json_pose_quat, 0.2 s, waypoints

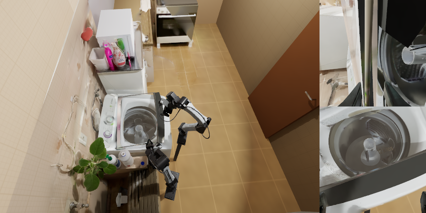R 213 -272 779, 61 0 -79, 1 -100 0, 98. L 282 -61 521, 39 -88 -27, -20 21 -96, 22. Camera 59 395 1939, 14 -50 -85, -96 -27 0
{"right": {"position": [0.213, -0.272, 0.779], "rotation": [0.000, -0.946, -0.003, -0.325], "gripper": 0.098}, "left": {"position": [0.282, -0.061, 0.521], "rotation": [0.097, -0.204, 0.771, -0.596], "gripper": 0.022}}

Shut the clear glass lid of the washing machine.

{"right": {"rotation": [0.001, -0.946, -0.003, -0.324]}, "left": {"position": [0.269, -0.055, 0.494], "rotation": [0.098, -0.211, 0.790, -0.567], "gripper": 0.017}}
